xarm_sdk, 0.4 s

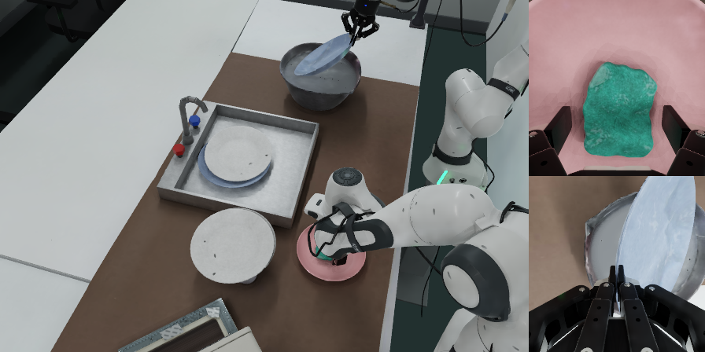R 404 -545 290, 16 12 -98, 98 -8 16, 4. L 314 97 18, 0 0 -100, 50 -87 0, 82. Camera 301 799 1192, 19 -60 -77, -96 -29 0
right.set_servo_cartesian([404.0, -545.2, 289.9, 171.0, -7.5, 86.5])
right.set_gripper_position(43)
left.set_servo_cartesian([314.0, 96.9, 18.3, -179.9, 0.1, 30.0])
left.set_gripper_position(796)

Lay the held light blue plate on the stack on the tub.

right.set_servo_cartesian([410.8, -561.4, 258.9, 178.3, -3.1, 81.6])
right.set_gripper_position(0)
left.set_servo_cartesian([315.7, 91.8, 59.3, -180.7, 0.5, 30.5])
left.set_gripper_position(795)
